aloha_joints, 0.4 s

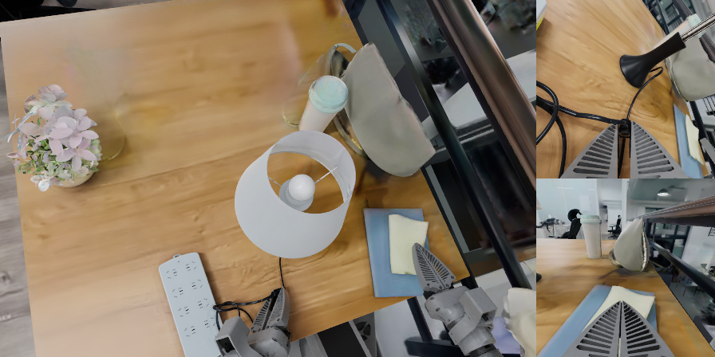R joints -143 4 -5 -146 -6 -20 -2, 403 -214 53, 93 -3 -37, -3 -100 0, 0. L joints 133 66 -16 -133 -114 20 16, 397 141 27, 58 -55 -60, 5 -71 70, 17. Camera 408 293 878, 29 -23 -93, -29 -95 14
[2.318, 1.156, -0.276, -2.328, -1.982, 0.355, 0.285, 0.14, -2.494, 0.070, -0.080, -2.554, -0.096, -0.347, -0.034, 0.00]

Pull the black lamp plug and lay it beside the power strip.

[2.323, 1.154, -0.278, -2.323, -1.979, 0.354, 0.273, 0.28, -2.448, 0.071, -0.070, -2.458, -0.085, -0.293, -0.036, 0.00]
